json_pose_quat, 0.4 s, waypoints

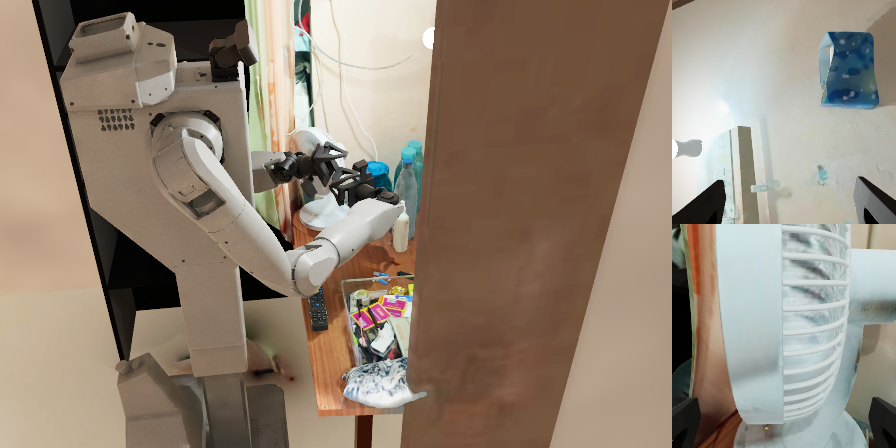R 421 333 199, -52 85 -8, 85 52 0, 89. L 395 65 419, 77 -56 30, 41 8 -91, 67. Camera 144 -1528 1330, 11 82 -56, 99 -13 0
{"right": {"position": [0.421, 0.333, 0.199], "rotation": [0.591, -0.359, -0.642, -0.330], "gripper": 0.089}, "left": {"position": [0.395, 0.065, 0.419], "rotation": [0.472, -0.182, 0.564, -0.653], "gripper": 0.067}}

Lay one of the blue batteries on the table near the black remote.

{"right": {"position": [0.402, 0.366, 0.201], "rotation": [0.590, -0.359, -0.644, -0.329], "gripper": 0.090}, "left": {"rotation": [0.472, -0.181, 0.564, -0.653]}}
